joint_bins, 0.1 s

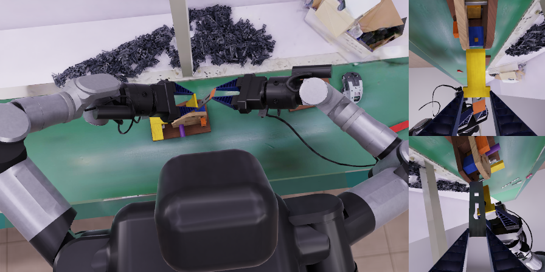R joints -31 -68 37 -105 -125 38 32, 384 -82 247, 22 84 -50, -91 36 20, 30. L joints -101 60 -119 -102 20 -20 -148, 380 -8 218, 8 -76 -64, 100 8 3, 44. Camera 82 -11 1159, 20 -2 -98, -11 -99 0

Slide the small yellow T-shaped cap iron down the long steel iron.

128 128 128 128 128 128 128 0 128 127 128 130 128 126 127 0
